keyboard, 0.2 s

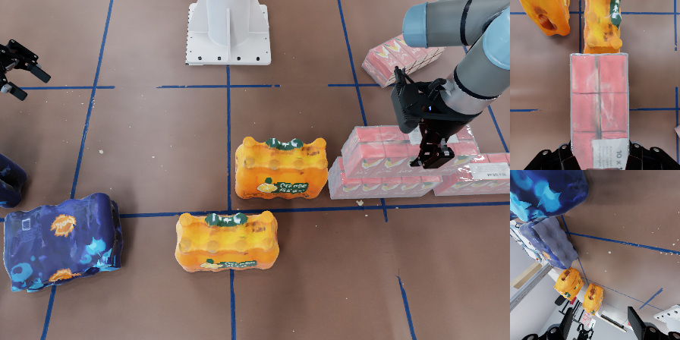R -445 592 461, 72 60 -35, 7 44 90, 87. L 358 588 333, 0 100 0, -5 0 100, 72. Camera 791, 4 90 42, 100 -5 0

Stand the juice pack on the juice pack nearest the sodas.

L> f8 x16
